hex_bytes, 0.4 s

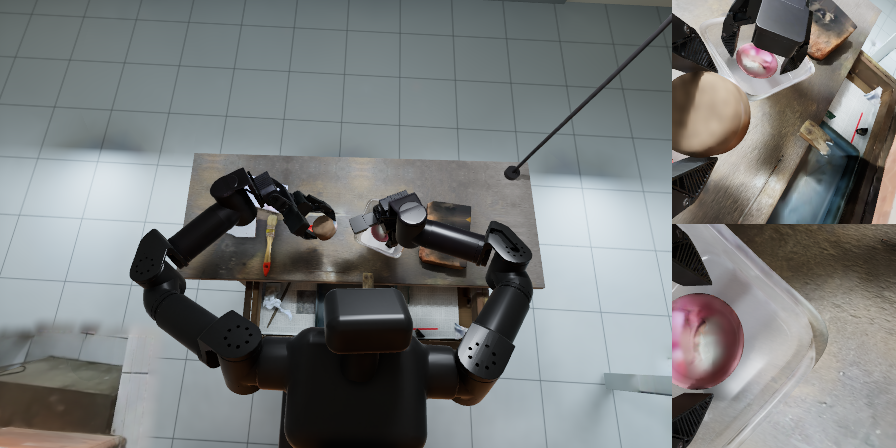R 171 1297 407, 0 100 0, -36 0 93, 92. L -25 1158 376, 57 81 -15, -71 40 -58, 74. Camera 1312, 1 95 32, 100 -1 0

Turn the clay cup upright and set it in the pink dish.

8177EF5398498AB87319486C76582C6E67B26B374A
